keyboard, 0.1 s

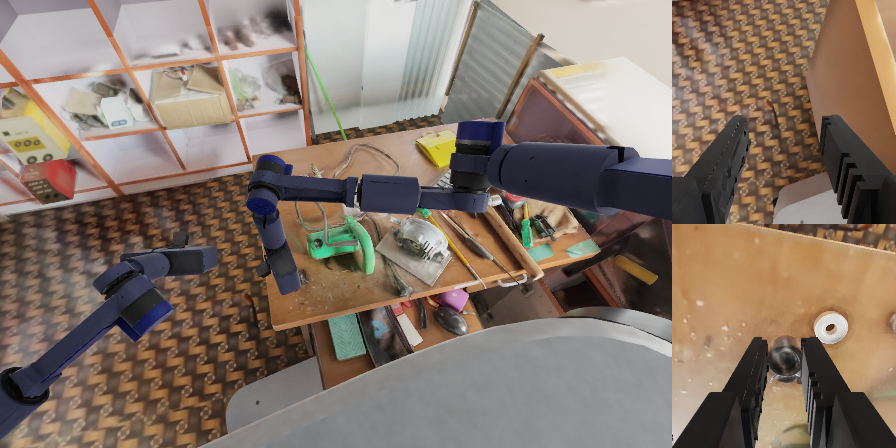R -119 707 326, 1 100 -1, -39 1 92, 14. L -325 653 352, -4 82 57, 100 0 7, 31. Base. Head -22 56. Camera 765, 0 83 56, 100 0 0

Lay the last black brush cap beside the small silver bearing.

R> a1 f5 s3 x14
